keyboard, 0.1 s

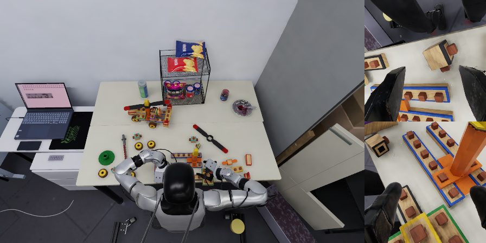R 133 1081 363, -72 57 40, 48 0 87, 70. L -55 1093 330, 31 93 -21, -91 35 21, 56. Camera 1169, 1 85 53, 100 -2 0

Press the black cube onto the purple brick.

L> d1 f1 i2 e4 j1
